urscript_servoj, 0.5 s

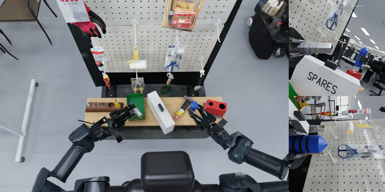R joints -31 -80 79 -119 -52 -40 -11, 422 -187 349, 77 63 9, 63 -78 0, 35. L joints 1 55 -22 -111 -20 -26 -5, 434 124 325, 56 -83 0, -32 -22 -92, 20. Camera 15 48 1322, 44 1 -90, -1 -100 -2
servoj([-0.5386, -1.3880, 1.3709, -2.0831, -0.9059, -0.6950, -0.2001]) # right
rq_move(172) # right
servoj([0.0255, 0.9530, -0.3859, -1.9326, -0.3433, -0.4505, -0.0797]) # left
rq_move(206) # left

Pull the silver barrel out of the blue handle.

servoj([-0.3815, -1.2385, 1.3009, -1.8712, -0.8293, -0.7815, -0.1625]) # right
rq_move(255) # right
servoj([0.0232, 0.9679, -0.3542, -1.9709, -0.8650, -0.4196, 0.1261]) # left
rq_move(255) # left
